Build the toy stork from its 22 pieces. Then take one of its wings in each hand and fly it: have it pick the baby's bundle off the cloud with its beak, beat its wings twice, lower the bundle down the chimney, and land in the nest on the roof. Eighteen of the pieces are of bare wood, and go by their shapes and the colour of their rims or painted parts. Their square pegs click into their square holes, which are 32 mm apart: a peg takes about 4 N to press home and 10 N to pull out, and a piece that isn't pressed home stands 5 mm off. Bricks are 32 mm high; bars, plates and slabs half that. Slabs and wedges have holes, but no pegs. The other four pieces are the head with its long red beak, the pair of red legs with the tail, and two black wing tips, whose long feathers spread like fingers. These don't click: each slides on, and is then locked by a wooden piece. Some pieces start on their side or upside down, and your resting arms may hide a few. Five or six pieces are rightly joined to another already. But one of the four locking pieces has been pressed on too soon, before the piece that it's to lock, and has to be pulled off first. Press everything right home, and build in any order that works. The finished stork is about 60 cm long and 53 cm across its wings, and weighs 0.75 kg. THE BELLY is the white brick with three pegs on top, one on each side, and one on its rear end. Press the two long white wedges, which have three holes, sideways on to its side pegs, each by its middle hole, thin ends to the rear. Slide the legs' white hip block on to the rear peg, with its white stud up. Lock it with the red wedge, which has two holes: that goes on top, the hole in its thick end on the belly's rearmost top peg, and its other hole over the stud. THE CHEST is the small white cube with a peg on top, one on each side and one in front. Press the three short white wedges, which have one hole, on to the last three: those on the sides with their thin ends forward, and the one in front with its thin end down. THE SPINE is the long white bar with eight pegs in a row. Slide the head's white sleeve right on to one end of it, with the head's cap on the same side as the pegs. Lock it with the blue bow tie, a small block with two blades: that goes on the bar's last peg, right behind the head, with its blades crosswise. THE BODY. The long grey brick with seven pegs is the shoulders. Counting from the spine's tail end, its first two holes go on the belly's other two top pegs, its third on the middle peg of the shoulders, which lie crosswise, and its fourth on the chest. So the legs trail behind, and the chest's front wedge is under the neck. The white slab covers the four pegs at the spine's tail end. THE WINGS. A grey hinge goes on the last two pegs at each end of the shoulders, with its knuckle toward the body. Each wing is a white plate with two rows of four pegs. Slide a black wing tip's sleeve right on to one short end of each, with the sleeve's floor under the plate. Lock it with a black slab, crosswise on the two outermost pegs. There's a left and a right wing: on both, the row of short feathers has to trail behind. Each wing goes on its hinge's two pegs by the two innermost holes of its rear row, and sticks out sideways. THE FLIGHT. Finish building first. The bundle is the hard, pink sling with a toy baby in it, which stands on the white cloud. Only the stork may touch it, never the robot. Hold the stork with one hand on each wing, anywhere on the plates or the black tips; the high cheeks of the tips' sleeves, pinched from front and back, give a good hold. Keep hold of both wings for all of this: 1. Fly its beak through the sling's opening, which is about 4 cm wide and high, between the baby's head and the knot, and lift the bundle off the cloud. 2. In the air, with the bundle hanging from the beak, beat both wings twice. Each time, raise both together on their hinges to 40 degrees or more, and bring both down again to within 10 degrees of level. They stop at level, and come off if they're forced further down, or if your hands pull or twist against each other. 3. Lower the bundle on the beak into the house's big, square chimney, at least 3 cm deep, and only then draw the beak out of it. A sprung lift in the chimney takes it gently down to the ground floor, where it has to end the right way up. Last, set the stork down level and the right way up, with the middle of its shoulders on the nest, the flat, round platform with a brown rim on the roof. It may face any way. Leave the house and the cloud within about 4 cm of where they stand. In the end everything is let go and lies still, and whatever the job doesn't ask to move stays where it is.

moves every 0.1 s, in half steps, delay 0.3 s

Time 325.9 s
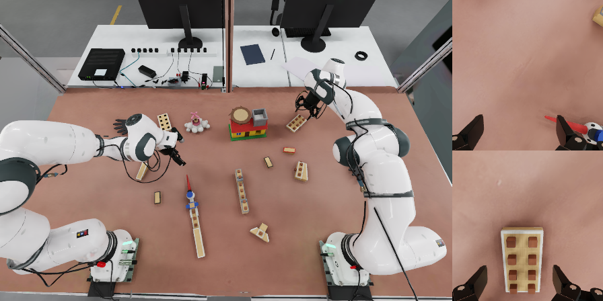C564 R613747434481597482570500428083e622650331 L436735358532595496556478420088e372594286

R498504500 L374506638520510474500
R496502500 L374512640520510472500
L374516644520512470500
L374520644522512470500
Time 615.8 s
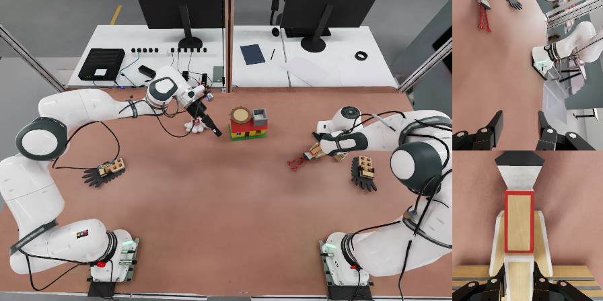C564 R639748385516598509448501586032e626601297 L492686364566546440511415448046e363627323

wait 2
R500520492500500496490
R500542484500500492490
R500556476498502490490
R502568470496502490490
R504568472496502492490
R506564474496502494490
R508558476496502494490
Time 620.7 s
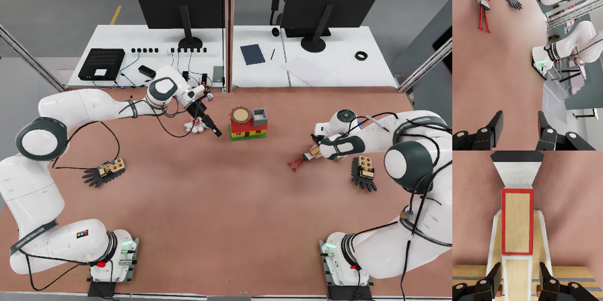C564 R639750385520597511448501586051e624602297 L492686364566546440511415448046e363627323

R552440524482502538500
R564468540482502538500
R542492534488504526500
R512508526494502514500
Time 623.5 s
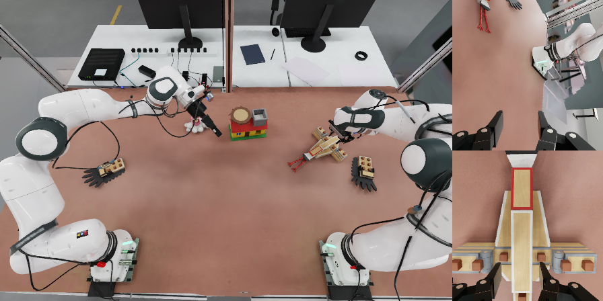C564 R648740389499600498449501586051e632601297 L492686364566546440511415448046e363627323

R496518506
R494506508
R492500508
R494500506
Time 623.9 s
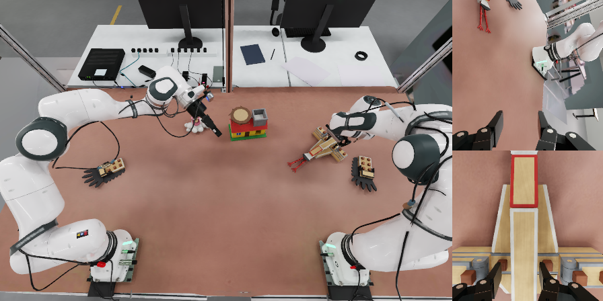C564 R649749389500600497449502586051e632604302 L492686364566546440511415448046e363627323

R496502502
hold
R504502496
R504502494
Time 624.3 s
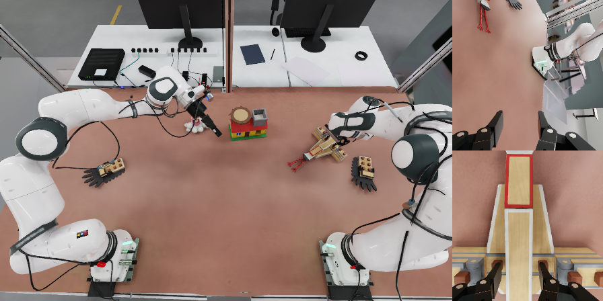C564 R648749390500600499449501586051e632605302 L492686364566546440511415448046e363627323

R504502496
hold
hold
hold
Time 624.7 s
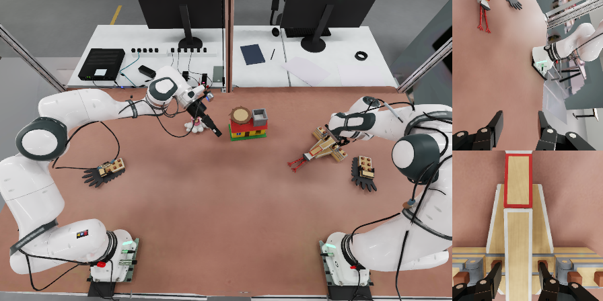C564 R648749390500600500449500586051e632605302 L492686364566546440511415448046e363627323

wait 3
R500498498500500500460
R500498498500500500460
R500498498500500500460
R500498498500500500466
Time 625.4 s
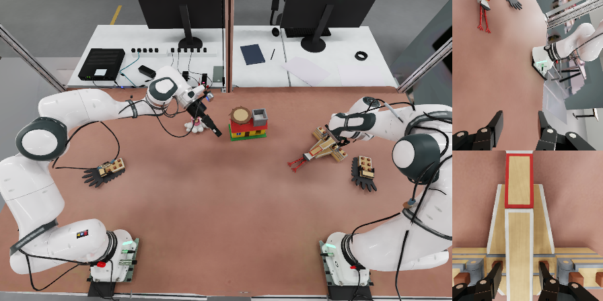C564 R648749390499600500449500586051e632605302 L492686364566546440511415448046e363627323

R500500498500500500468
R500500498500500500468
R500500500500500500468
R500500498
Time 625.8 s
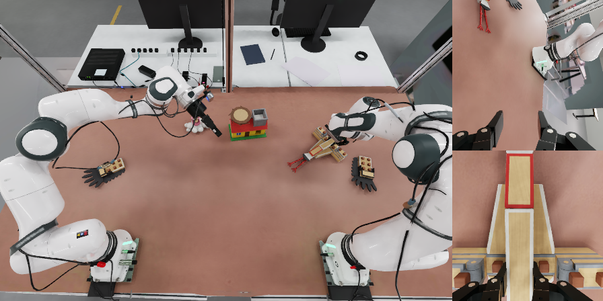C564 R648749390499600500449500586032e632604302 L492686364566546440511415448046e363627323

R500500498
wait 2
R500486500
R500472500
R494444492
R486416482500496500490
R458398446500490500490
R430392412500484500490
R402400378498478498490
R384410356498474498490
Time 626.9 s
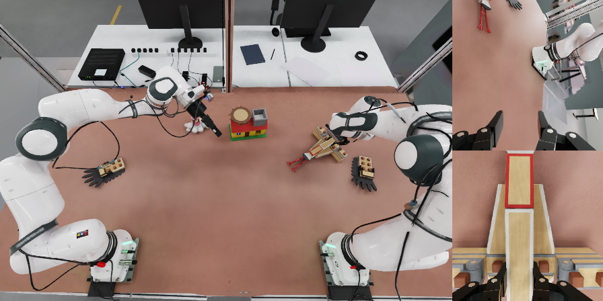C564 R647746389499600500449499586032e632602299 L492686364566546440511415448046e363627323

R372422348500472496490
R370430350500472496490
R368436358502470496490
R368440366502468496490
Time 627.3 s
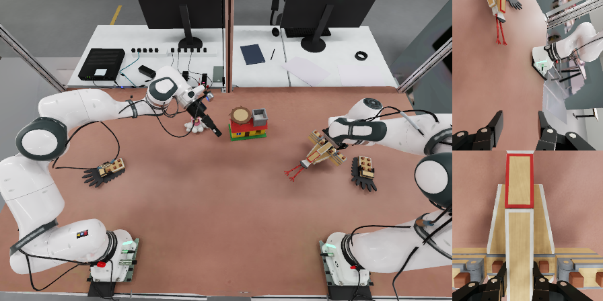C564 R636737377497600499441499581032e631595286 L492686364566546440511415448046e363627323

R366444376504464496490
R364446384504464496490
R356452396504462496490
R350456404504462496490
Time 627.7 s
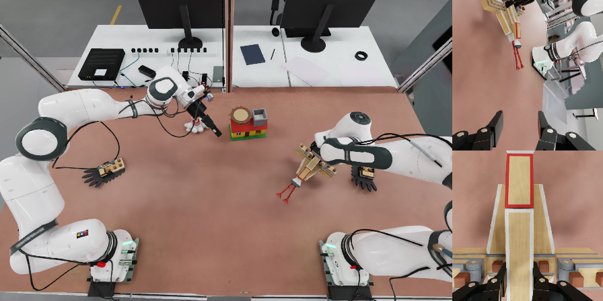C564 R614731355497600498428499569032e630589266 L492686364566546440511415448046e363627323

R338464416504462498490
R328470424502462500490
R320478436502464502490
R314482446500466502490
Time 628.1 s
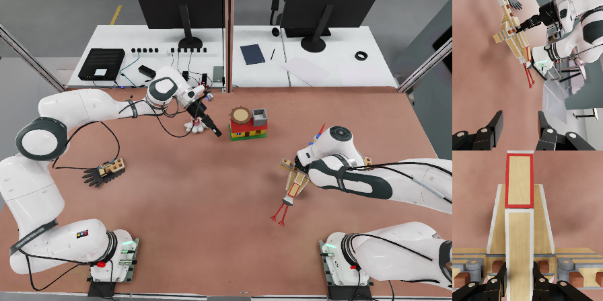C564 R592728337499600498414500551032e630587253 L492686364566546440511415448046e363627323

R304490460500468502490
R294500470498470502490
R288512476496470502490
R284520482496472500490
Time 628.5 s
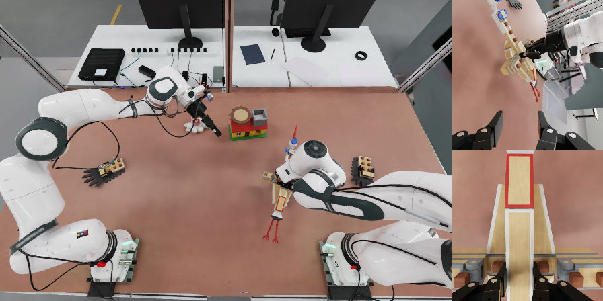C564 R566727323500600500404500528032e627588251 L492686364566546440511415448046e363627323

R284528490498472500490
R284532494500474498490
R286536500500476498490
R286540502500478498490
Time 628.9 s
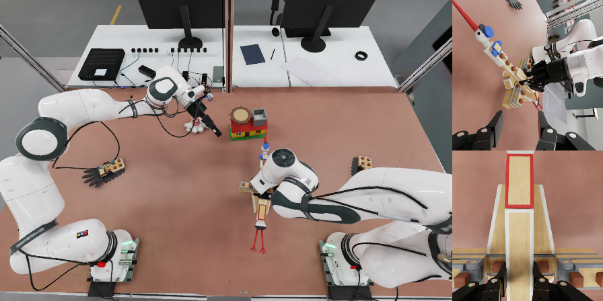C564 R539728315499600499401499510032e617590261 L492686364566546440511415448046e363627323

R312548508502484498490
R338554512502488496490
R390564518504494496490
R434568524504500494490
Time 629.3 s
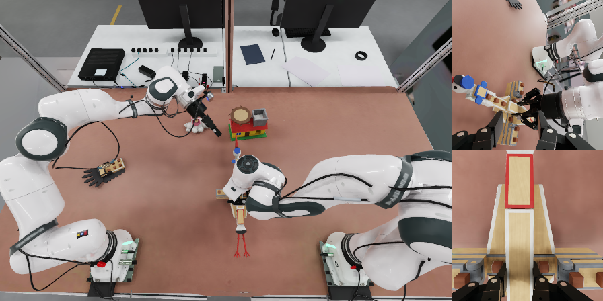C564 R514734311498600498400498496032e603596274 L492686364566546440511415448046e363627323

R466556530506502494490
R478540530508504496490
R478518528508504498490
R480508528510504500490
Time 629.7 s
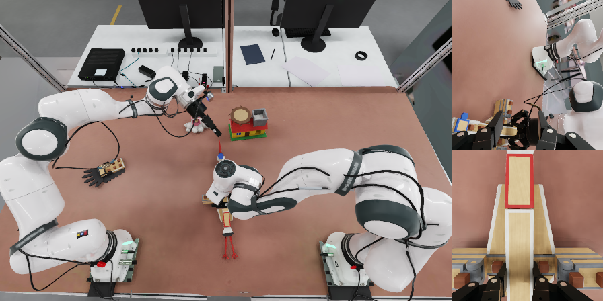C564 R496745309499600495401498489032e589607284 L492686364566546440511415448046e363627323

R482508526510504500490
R482508526510504500490
R482508526508504500490
R482508526508504500490
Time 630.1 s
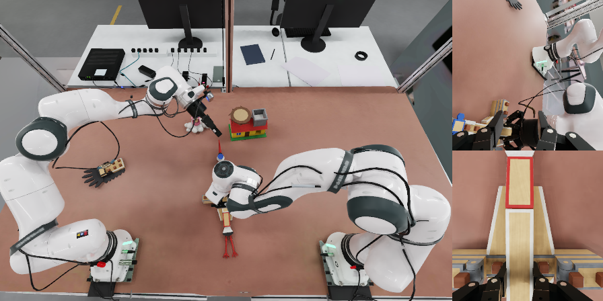C564 R496748310499600495401499489032e587610286 L492686364566546440511415448046e363627323

R482508526508504500490
R484508522508504500490
R486508516
R490508508
R496508504
R498508500
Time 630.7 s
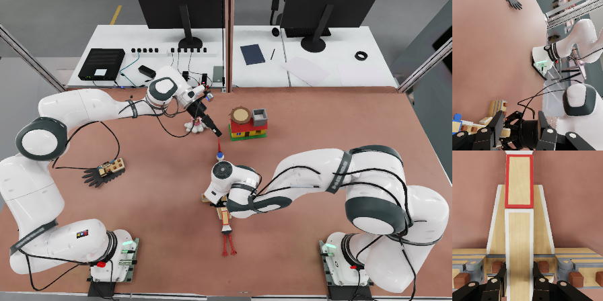C564 R494749312499600498401499490032e586611286 L492686364566546440511415448046e363627323

R500508498
R502508498
R502508498
R502508498
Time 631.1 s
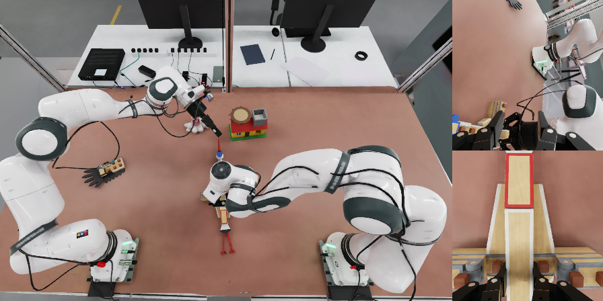C564 R493749313499600500400499491032e586611286 L492686364566546440511415448046e363627323

R502508498
R502508498
R502508498
R502508498
R502508498498500498519
R502508498498500498519
R502508498498500498519
R502508496498500498512
R506502492
R508502492
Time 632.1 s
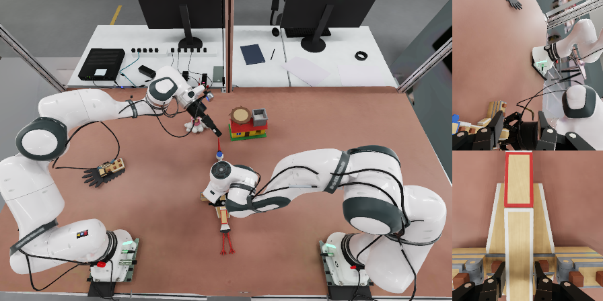C564 R493749314499600500400499491044e585611286 L492686364566546440511415448046e363627323

R508502492
R508502492
R508502492
R508502492
R508502492
R508486494
R506470494500498500500
R508440496
R512412496500502500500
R542398506500516500500
R572396516500534502500
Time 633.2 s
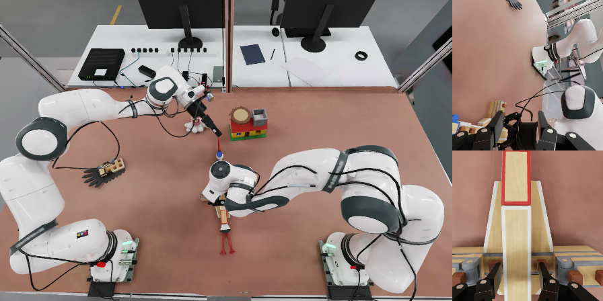C564 R492749314499600499400499491051e585612286 L492686364566546440511415448046e363627323

R624418526498558502500
R668440530498576502500
R696458534498586502500
R702468536500592506500
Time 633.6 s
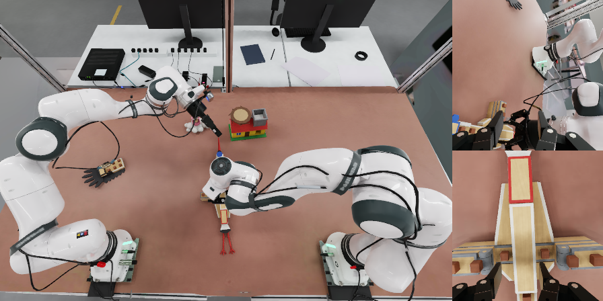C564 R496741316500600500400500499051e590607283 L492686364566546440511415448046e363627323

R702470536502594506505
R698472536504596506505
R694472536504596506523
R688474538504596508518
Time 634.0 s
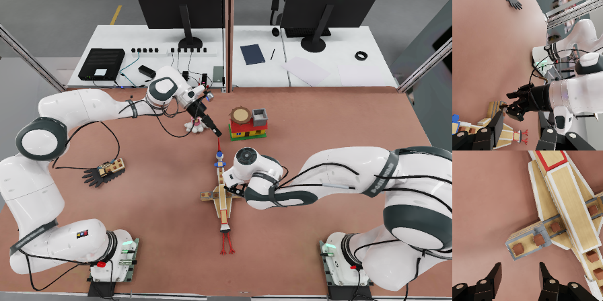C564 R522738322502600498408503540051e602598278 L492686364566546440511415448046e363627323

R682476550504596508526
R674478564506598508513
R666480578506598508509
R660482588506598508500
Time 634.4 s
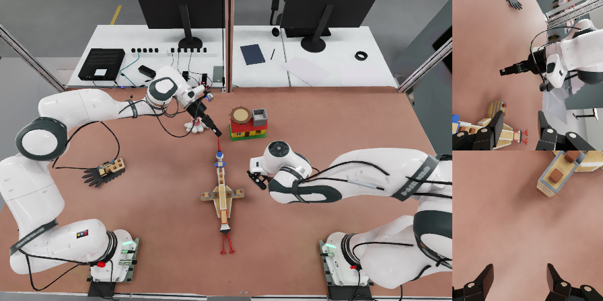C564 R551739329503600498436504577072e613592272 L492686364566546440511415448046e363627323

R658484586506594506500
R658486582506592506500
R662488572506590506500
R666490564506588506500
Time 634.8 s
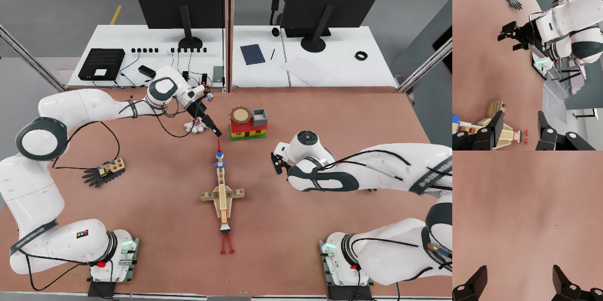C564 R577739341502600498479503598083e620591271 L492686364566546440511415448046e363627323

R670494552506586506500
R672496542506586506500
R674500530506586504500
R674502520506586504500
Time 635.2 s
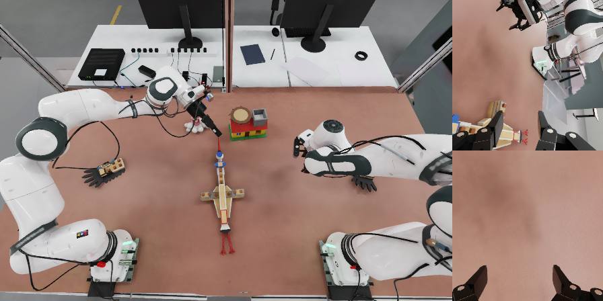C564 R603740352502600498524502597083e625591273 L492686364566546440511415448046e363627323

R674506510506590504500
R676506502506592504500
R674508500508596504500
R674508502508598502500
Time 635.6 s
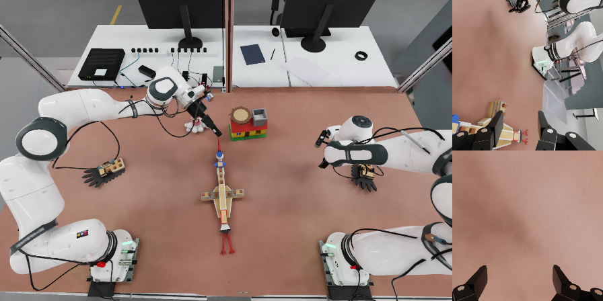C564 R631741356502600497562501579083e631591275 L492686364566546440511415448046e363627323

R674510518508598502500
R674510536506596502500
R676514552506594502500
R676520560504592500500
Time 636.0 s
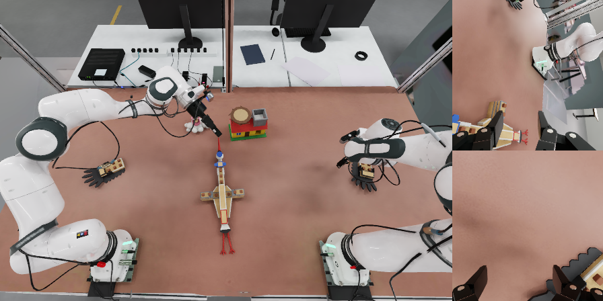C564 R655743354501600497588500547083e635591277 L492686364566546440511415448046e363627323

R644520554502576502500
R612516548502560502500
R564508536502538502500
R528498528504524504500
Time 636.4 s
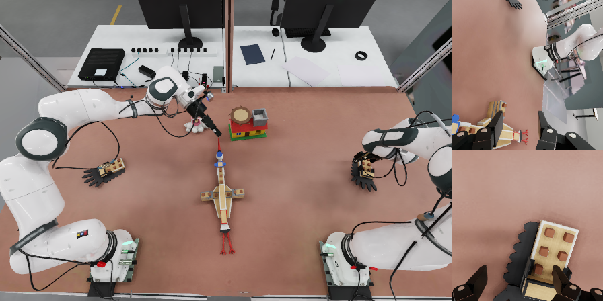C564 R684745358501600499600499497083e641596287 L492686364566546440511415448046e363627323

R506488520506514504500
R498482514506510504500
R496480512506508506500
R496480512506508506500
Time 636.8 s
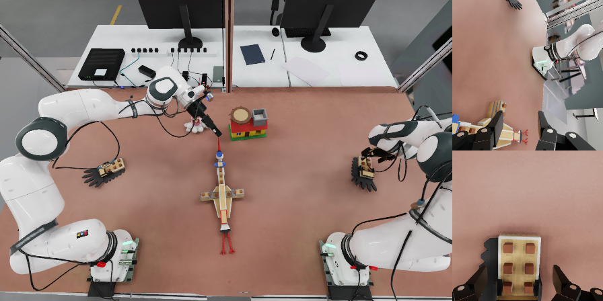C564 R695749361502600497598497480083e643601296 L492686364566546440511415448046e363627323

R496480510506506504500
R498484504
R498488500
R498492496
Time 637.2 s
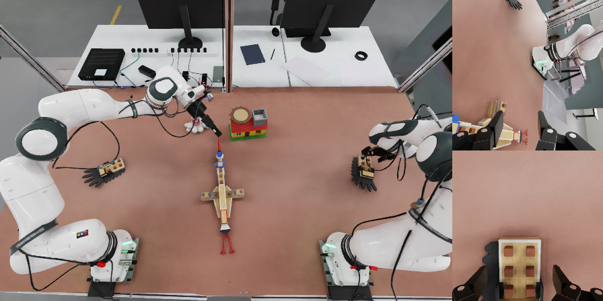C564 R695749363501600498597499476083e643601296 L492686364566546440511415448046e363627323

R498496494
R500500492
R500502492
R500502494
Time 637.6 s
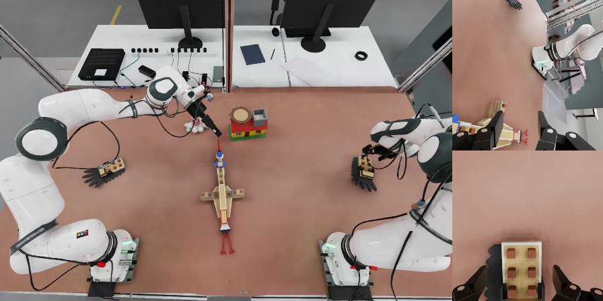C564 R695747364500600500597500475083e643601295 L492686364566546440511415448046e363627323

R500502496
hold
hold
hold
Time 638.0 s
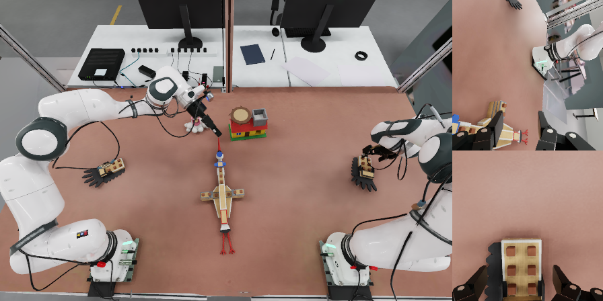C564 R695747363500600500597500475083e643600295 L492686364566546440511415448046e363627323

hold
hold
R502520502
R502542502500498500500
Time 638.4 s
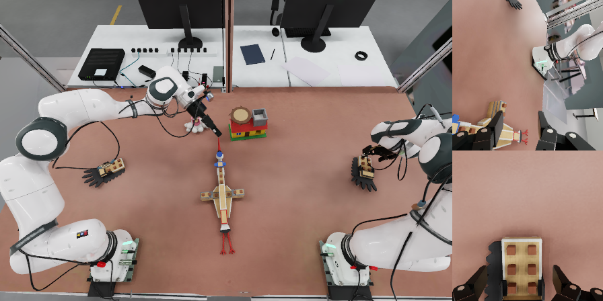C564 R695747363500600500597500475083e643600295 L492686364566546440511415448046e363627323

R500562502
R502578504
R504578506
R504572508
R504552512
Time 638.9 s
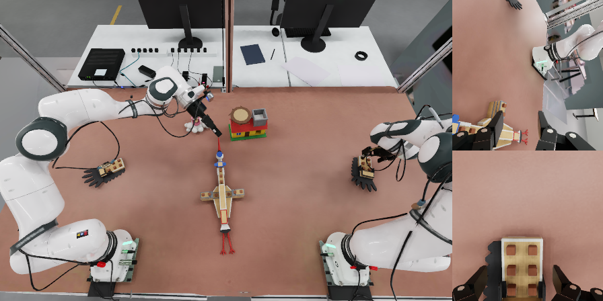C564 R695750362499600501597501476083e644601296 L492686364566546440511415448046e363627323

R504534516
R506520520
R506514520
R504514516
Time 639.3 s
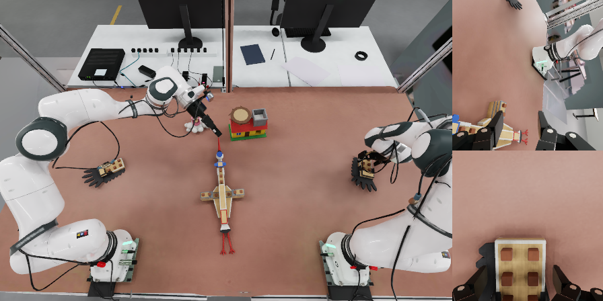C564 R694757361500600500597500476083e645605301 L492686364566546440511415448046e363627323

R502514510
R502512504
R500506500
hold
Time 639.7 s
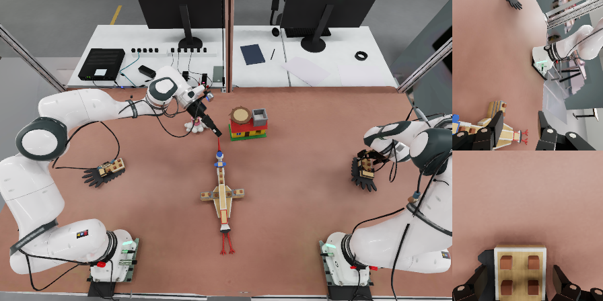C564 R695759363500600500597500476083e645606303 L492686364566546440511415448046e363627323

R498496498
R498494498
R498494498
R498494498
